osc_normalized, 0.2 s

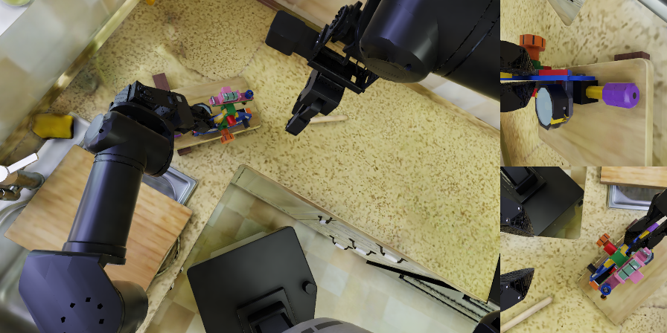R 501 -157 276, -2 14 -99, 71 -69 -11, 42. L 610 -2 124, -1 -60 -80, 100 -1 -1, 6. Camera 363 79 799, 13 -20 -97, -36 -92 14

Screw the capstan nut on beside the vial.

[0.000, 0.000, 0.000, 0.000, 0.000, 0.000, 0.06, -0.003, -0.001, -0.001, 0.000, 0.000, 0.000, 1.00]
